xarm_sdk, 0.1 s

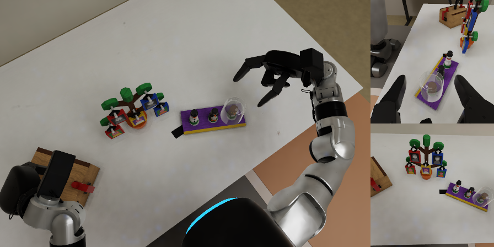R 283 -283 148, -9 86 -50, 99 10 0, 81, tips -5 51 146, -3 147 143, -47 55 75. L 359 257 123, 2 -27 -96, 95 31 -7, 29, tips 12 83 134, 13 130 132, 55 59 67. Camera 116 21 765, 28 -17 -95, -54 -84 -1
right.set_servo_cartesian([283.0, -282.9, 148.3, -179.8, -59.9, 95.6])
right.set_gripper_position(707)
right.move_thumb(-4.9, 51.1, 146.3)
right.move_index(-3.2, 147.1, 143.3)
right.move_middle(-47.1, 55.2, 74.7)
left.set_servo_cartesian([358.7, 257.2, 123.3, -176.1, 15.5, 109.4])
left.set_gripper_position(251)
left.move_thumb(11.6, 83.2, 134.1)
left.move_index(13.1, 130.0, 132.4)
left.move_middle(55.0, 59.5, 66.5)

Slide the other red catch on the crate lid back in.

right.set_servo_cartesian([283.1, -282.9, 148.3, -179.7, -59.9, 95.5])
right.set_gripper_position(771)
right.move_thumb(-4.8, 51.9, 146.4)
right.move_index(-3.2, 146.9, 143.3)
left.set_servo_cartesian([342.2, 240.8, 124.2, -171.8, 20.8, 111.3])
left.set_gripper_position(306)
left.move_thumb(11.5, 83.6, 134.0)
left.move_index(13.0, 129.9, 132.4)
left.move_middle(55.0, 59.5, 66.4)
